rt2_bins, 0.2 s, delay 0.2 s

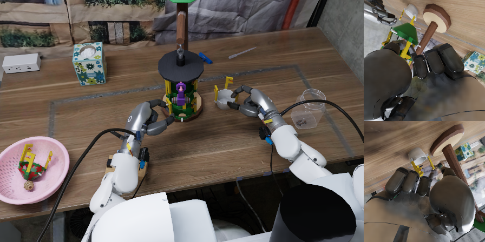R 555 -136 123, 50 65 -57, -79 61 1, 24, tips -76 -136 233, -73 -170 233, -35 -137 137, -14 -139 133, 0 -145 126. L 476 82 192, 31 -82 -48, 94 34 3, 8, tips -74 150 211, -73 167 211, -43 145 119, -22 148 117, -5 154 112. Camera -173 166 968, 61 -11 -78, -17 -99 0

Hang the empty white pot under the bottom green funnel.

0 130 117 115 126 129 101 182 128 128 128 128 128 128 128 128 128 128 128 128 128 128 128 128 128 128 128 128 128 255 128 128 128 128 128 128 128 128 128 128 128 128 128 128 128
